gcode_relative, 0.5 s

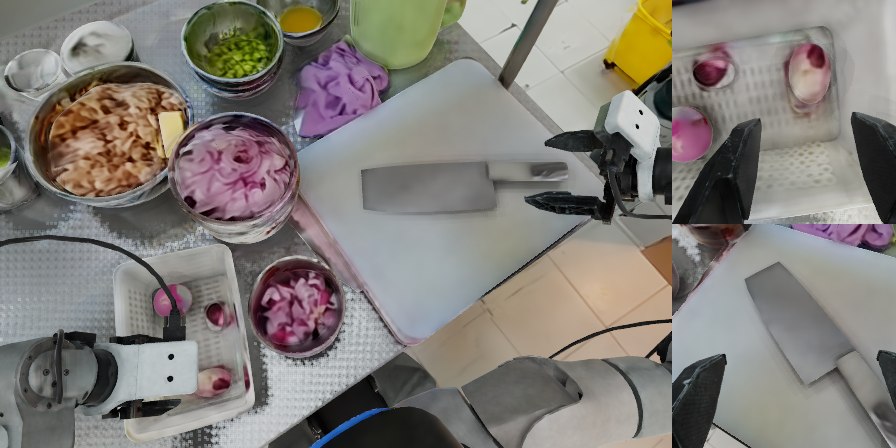R 162 -355 168, 69 40 -59, 45 -89 -8, 82. L 226 136 92, -15 -27 -95, -87 49 0, 47. Camera 103 -11 618, 30 -21 -93, -57 -82 0

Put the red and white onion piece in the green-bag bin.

T2 G91 G1 X7.2 Y-12.0 Z-7.3 A7.0 B10.4 C-5.0 S46.2
